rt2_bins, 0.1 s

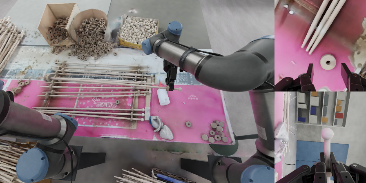R 376 -128 169, -100 1 0, 0 -12 99, 10. L 220 708 60, 1 -4 -100, -85 -52 1, 48. Camera 71 4 748, 43 6 -90, 7 -100 -4

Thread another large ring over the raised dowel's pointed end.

0 128 128 128 128 128 128 255 127 128 127 129 128 129 114
